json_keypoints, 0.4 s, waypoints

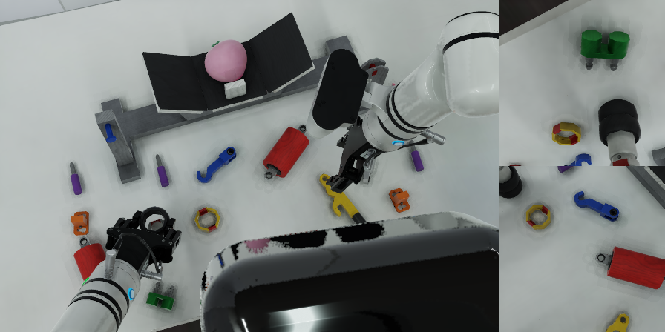R 301 -131 121, 13 22 -97, 85 -52 0, 54. L 282 141 96, 63 -33 -70, 45 89 -1, 42. Camera 16 71 922, 36 -9 -93, -24 -97 0
{"right": {"points": [284.7, -156.7, 237.5, 269.3, -111.7, 121.3, 332.4, -150.0, 121.5]}, "left": {"points": [206.5, 179.6, 180.8, 296.1, 168.0, 96.0, 268.2, 113.1, 96.4]}}

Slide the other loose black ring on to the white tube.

{"right": {"points": [284.8, -156.9, 237.5, 269.1, -111.6, 121.3, 333.0, -150.2, 121.6]}, "left": {"points": [206.0, 179.1, 174.3, 286.2, 149.0, 89.7, 277.1, 131.2, 89.8]}}
